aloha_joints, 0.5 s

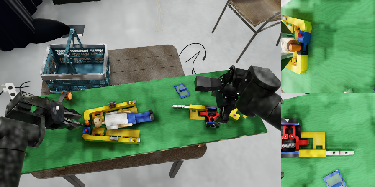R joints -48 -50 59 -91 6 48 74, 494 -305 206, 4 17 -99, 97 -24 0, 106. L joints -34 27 -22 -71 164 -14 87, 534 206 209, 4 -63 -77, 100 8 -1, 27. Camera 143 37 937, 54 -9 -84, -17 -99 0
[-0.585, 0.474, -0.376, -1.235, 2.864, -0.252, 1.523, 0.26, -0.835, -0.872, 1.028, -1.594, 0.112, 0.837, 1.291, 1.00]

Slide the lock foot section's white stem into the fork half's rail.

[-0.596, 0.500, -0.376, -1.273, 2.889, -0.279, 1.538, 0.26, -0.835, -0.872, 1.028, -1.594, 0.112, 0.837, 1.291, 1.00]
